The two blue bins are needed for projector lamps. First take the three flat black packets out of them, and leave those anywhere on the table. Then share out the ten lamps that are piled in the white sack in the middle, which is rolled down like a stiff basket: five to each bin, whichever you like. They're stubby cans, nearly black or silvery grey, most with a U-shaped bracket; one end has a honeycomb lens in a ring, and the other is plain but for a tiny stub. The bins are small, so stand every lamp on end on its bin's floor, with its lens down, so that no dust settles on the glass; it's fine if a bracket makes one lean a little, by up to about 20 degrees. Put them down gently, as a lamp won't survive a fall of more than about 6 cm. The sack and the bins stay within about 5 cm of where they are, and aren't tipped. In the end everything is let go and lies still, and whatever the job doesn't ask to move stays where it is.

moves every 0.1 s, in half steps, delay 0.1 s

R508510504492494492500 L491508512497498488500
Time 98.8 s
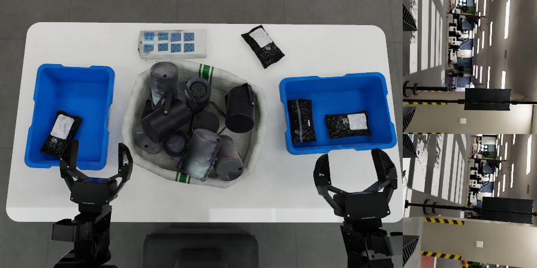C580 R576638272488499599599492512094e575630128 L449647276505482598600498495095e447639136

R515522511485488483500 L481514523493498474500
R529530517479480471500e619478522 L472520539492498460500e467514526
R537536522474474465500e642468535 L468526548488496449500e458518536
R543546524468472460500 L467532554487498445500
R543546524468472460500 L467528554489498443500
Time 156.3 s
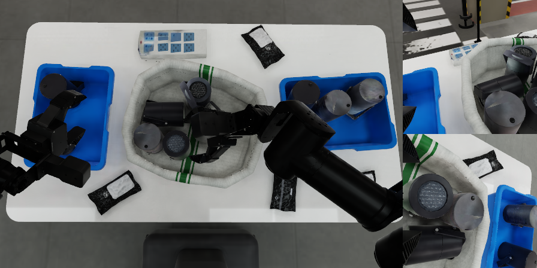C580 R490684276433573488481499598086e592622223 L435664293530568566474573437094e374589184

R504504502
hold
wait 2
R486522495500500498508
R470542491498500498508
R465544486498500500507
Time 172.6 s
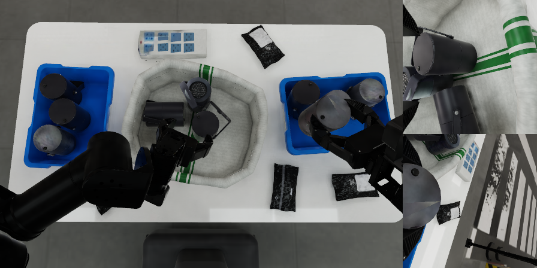C580 R575655294465554577591499541076e625614169 L501684284525583550410501543085e415626217

R536600498498510502490 L524508501
R526582495498508502490 L508502502
R512536503 L498500504
R502512500
R498494504
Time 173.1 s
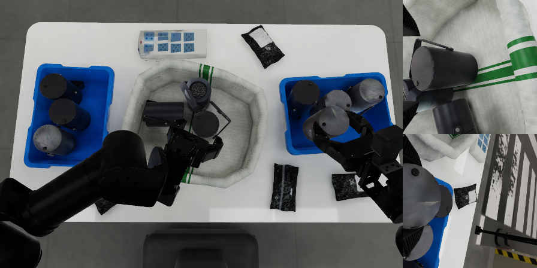C580 R581672293470555578593501536076e621618165 L504685284525583549410501544085e419627219

R500494504
R500494504
R500494504
R500494502
hold
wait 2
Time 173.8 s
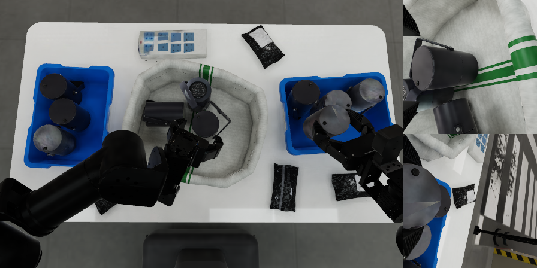C580 R581671293470554579593500536076e621619165 L504685284525583549410501543085e420627219

hold
R502524500 L507518512500498502508
R506548500 L515534523498496504508
R506578498 L519536519496498502507
R506586500 L513532519
R504570500 L507526516
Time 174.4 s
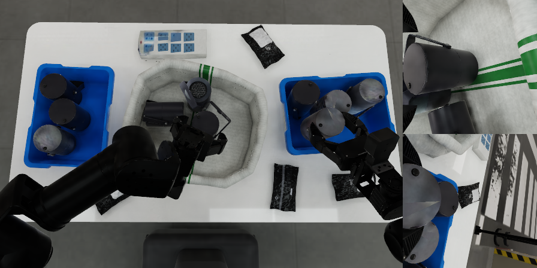C580 R582683294469553579593500536076e618622166 L506691289522584549409500541093e424628221

R502552500 L507522512
R502532504 L510520510
R502530502 L510520508
R502526500 L506512504
R500526500 L502504500
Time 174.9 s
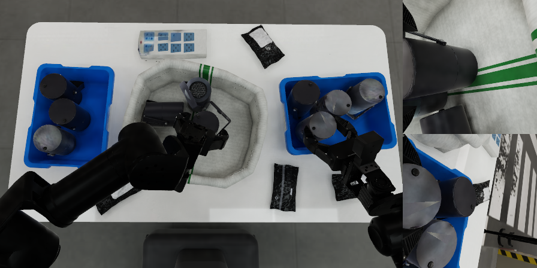C580 R583693294470553579593501536076e614626168 L507696292522584549409500541093e427628222

R500518500
R500508500
hold
hold
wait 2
R500500500498500500514 L502500500500500500460
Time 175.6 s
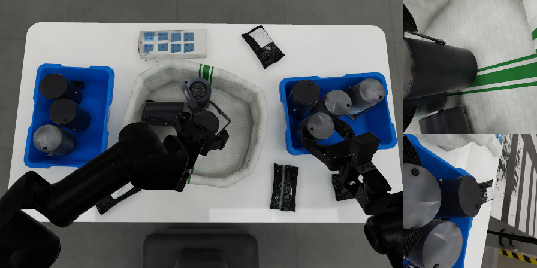C580 R583695294470554579593501536076e613627168 L508696292522584549409500541093e427628222

R500500502498500500511 L502500500500500500460
R498498502500500500508 L502500500500500500460
R502502496 L500500500500500500460
R507494482 L498482500500500500460
R511486473 L498464500500500500460
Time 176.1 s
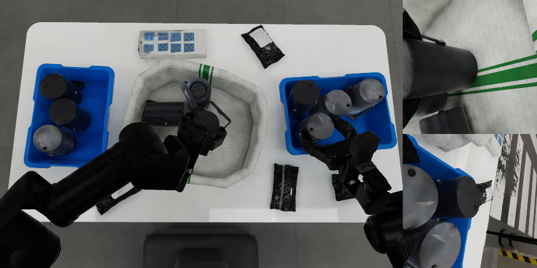C580 R583694294469554579593501536085e614627168 L508696291522585549409500542075e427628222

R512462463 L496434504
R508442456 L492412504
R479418479498502500500 L464398498504504498490
R450404502 L438394491504510498490
R409428522502502500500 L416396488504510500490
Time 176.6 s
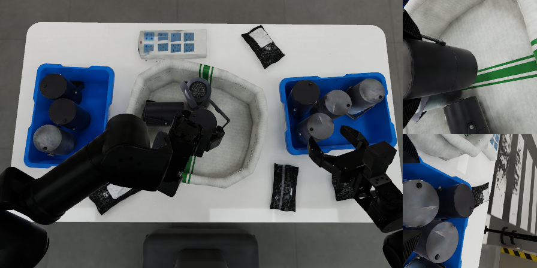C580 R580678287471555578594502534085e617622163 L501676288524585547411500545075e419622223

R388468529502506498500 L419396486502510500490
R369496526498506502500 L410406492502512500490
R368500530500504502500 L404412499504512500490
R370502532500504502500 L393442519504512500490
R372506530498504502500e403566553 L390466535504514500490
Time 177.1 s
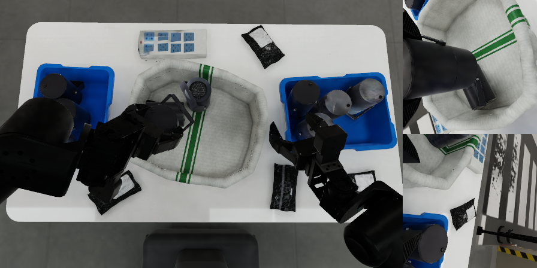C580 R551675295477556580596501527085e605633173 L478656286531585543417501556075e400610220

R372506530498504502500e395558551 L394480539502510502490
R372506530500506502500 L408482536502508500490
R374508530500506500500 L420488532502508500490
R375510526498506500500 L422492530502508500490e459448476
R381520526498506500500 L428510537500510500490e465452480
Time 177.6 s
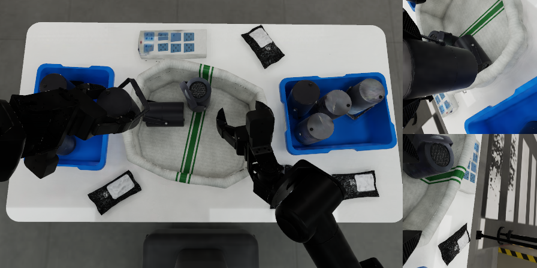C580 R520677303482556581598501521085e581644186 L455653294535584541423501564075e390601214

R387530525498504500500 L424528546500508502490
R417540516e452496544 L425550556500508502490
R443544509498502500500e480492539 L421564566500508502490
R478530505 L421570566498508502490
R492514500 L427568567498508500490
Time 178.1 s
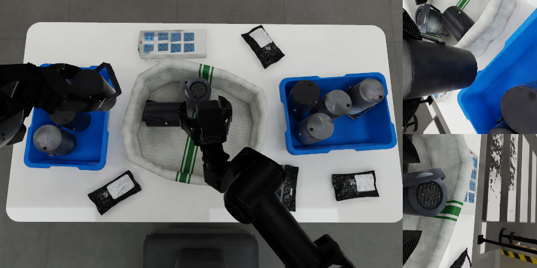C580 R501686307485557581598501518085e567645195 L436666309538585537430500571075e388597214

L439554553500506500490
Re521492521 L450542540500504500490
Re521492521 L475518523
L492504510
L502494504
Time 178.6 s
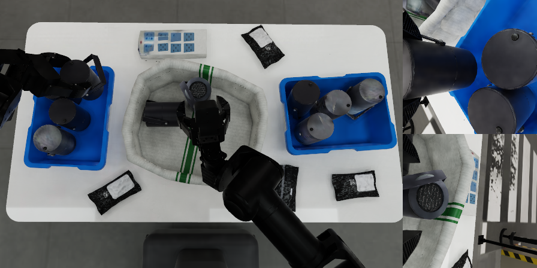C580 R501685307485556581598501518085e569644198 L426675318539585535433500574075e392599218

L502496502
L502496502
L502496502
L502496502
hold
